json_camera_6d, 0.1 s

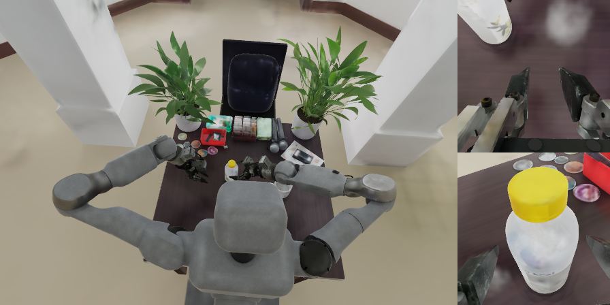R 24 90 1289, -75 2 66, 42 -76 50, 87. L -106 128 1209, 52 49 70, -8 84 -53, 30. Camera 1245, 1 -53 -85
{"right": {"position": [0.024, 0.090, 1.289], "rotation": [-0.508, -0.647, -0.569, 0.415, -0.762, 0.497], "gripper": 0.087}, "left": {"position": [-0.106, 0.128, 1.209], "rotation": [0.852, -0.216, -0.477, -0.083, 0.844, -0.530], "gripper": 0.030}}

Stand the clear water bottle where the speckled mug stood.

{"right": {"position": [0.055, 0.081, 1.254], "rotation": [-0.505, -0.645, -0.573, 0.419, -0.764, 0.491], "gripper": 0.088}, "left": {"position": [-0.107, 0.128, 1.209], "rotation": [0.853, -0.216, -0.476, -0.082, 0.844, -0.531], "gripper": 0.030}}
